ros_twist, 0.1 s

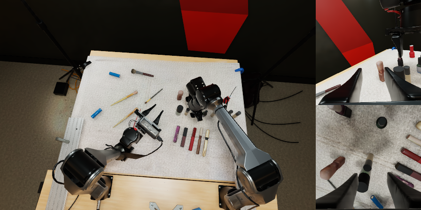R 365 -97 116, 9 5 -99, -94 -32 -10, 48. L 341 60 143, 82 -57 5, -56 -81 -19, 36. Camera 80 47 904, 35 2 -94, 8 -100 1

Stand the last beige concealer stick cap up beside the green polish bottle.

right_twist: {linear: {x: -0.112, y: -0.056, z: 0.036}, angular: {x: -0.05, y: 0.12, z: 0.00}}
right_gripper: {position: 0.058}
left_twist: {linear: {x: 0.000, y: 0.000, z: 0.000}, angular: {x: 0.00, y: 0.00, z: 0.00}}
left_gripper: {position: 0.037}
